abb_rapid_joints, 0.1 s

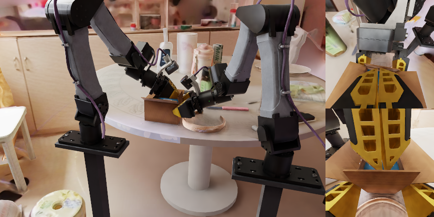R joints 32 109 38 30 -55 -33, 244 51 55, -6 93 -37, 100 5 -3, 73. L joints -15 81 32 -4 52 43, 246 59 104, 16 -86 -48, -98 -20 4, 0. Camera -597 -137 430, 88 26 -41, 28 -96 0
T_ROB_R: MoveAbsJ [31.8,108.6,38.2,30.2,-54.7,-33.1], vmax, fine, tool0;
T_ROB_R: g_MoveTo 72.8;
T_ROB_L: MoveAbsJ [-15.2,80.7,31.9,-3.7,52.1,43.1], vmax, fine, tool0;
T_ROB_L: g_MoveTo 0.0;

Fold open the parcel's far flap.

T_ROB_R: MoveAbsJ [31.8,108.8,38.3,30.5,-55.0,-32.9], vmax, fine, tool0;
T_ROB_R: g_MoveTo 33.4;
T_ROB_L: MoveAbsJ [-17.2,82.9,27.7,9.9,53.1,37.4], vmax, fine, tool0;
